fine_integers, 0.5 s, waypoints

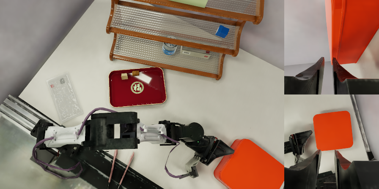R 218 -369 354, 70 -20 -69, -28 -96 -1, 22. L 290 -282 70, -4 -99 -12, 1 12 -99, 15. Camera 150 -2 761, 23 14 -96, 51 -86 0
21828,-36884,35365,27634,-4069,11878,2230,28966,-28179,7010,-523,-23342,20722,1544

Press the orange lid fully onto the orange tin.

21829,-36887,35367,27623,-4068,11889,2244,28444,-27768,7903,-666,-23371,20691,1434
